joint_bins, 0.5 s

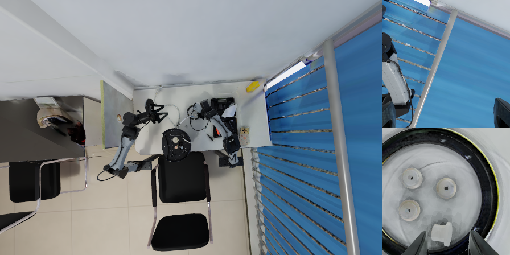R joints 26 128 98 -38 -13 -30, 445 -140 49, 23 36 -90, 85 -52 1, 32. L joints -24 98 94 3 49 -112, 395 86 429, 29 -96 -1, 38 10 92, 76. Camera 249 -73 1207, 5 1 -100, -4 -100 -1

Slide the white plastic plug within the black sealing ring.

128 128 128 127 128 128 83 128 128 128 128 128 128 198
